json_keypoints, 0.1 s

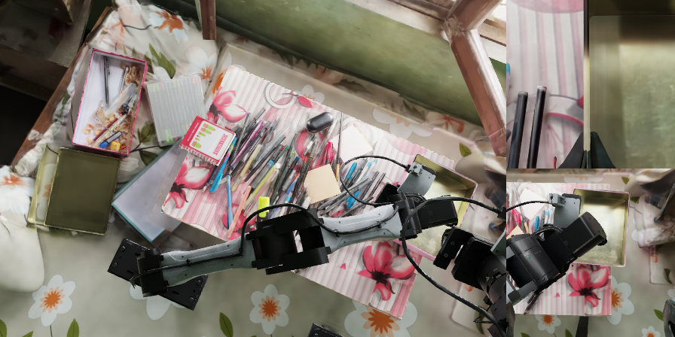R 270 -269 398, 45 3 -89, 2 -100 -2, 98. L 395 -206 49, 51 -3 -86, -8 -100 -1, 2. Camera 111 49 1126, 18 8 -98, 40 -92 0
{"right": {"points": [216.1, -272.2, 505.0, 268.7, -210.1, 398.9, 271.6, -328.2, 397.0]}, "left": {"points": [333.7, -203.1, 152.0, 394.0, -217.7, 48.7, 395.7, -195.3, 48.9]}}

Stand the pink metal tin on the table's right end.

{"left": {"points": [344.8, -199.7, 134.3, 412.2, -212.0, 35.3, 412.8, -192.0, 35.2]}}
